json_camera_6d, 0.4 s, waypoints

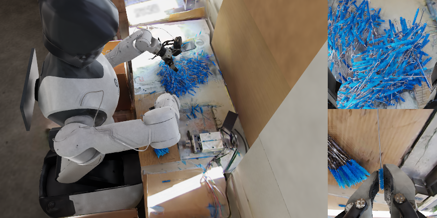R 20 121 1268, 1 55 84, 88 -40 25, 5. L 88 -267 1386, 80 41 44, -14 84 -53, 120. Camera 1202, 0 -55 -84
{"right": {"position": [0.020, 0.121, 1.268], "rotation": [-0.469, -0.738, 0.485, 0.883, -0.397, 0.249], "gripper": 0.005}, "left": {"position": [0.088, -0.267, 1.386], "rotation": [0.581, -0.368, -0.726, -0.136, 0.836, -0.532], "gripper": 0.120}}

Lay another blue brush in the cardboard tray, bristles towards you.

{"right": {"position": [0.023, 0.202, 1.214], "rotation": [0.178, -0.825, 0.537, 0.984, 0.147, -0.100], "gripper": 0.002}, "left": {"position": [0.088, -0.267, 1.386], "rotation": [0.581, -0.368, -0.726, -0.136, 0.836, -0.532], "gripper": 0.120}}
